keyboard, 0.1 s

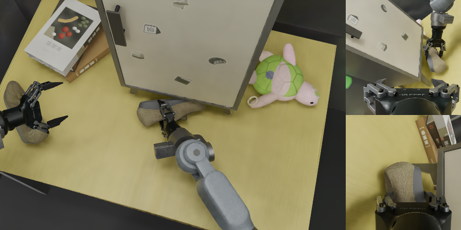R -47 1216 476, -35 59 73, -4 -78 62, 69. L -293 957 406, 73 44 52, -1 77 -64, 102. Camera 1283, 0 94 35, 100 0 0

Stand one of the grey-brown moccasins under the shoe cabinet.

R> x41
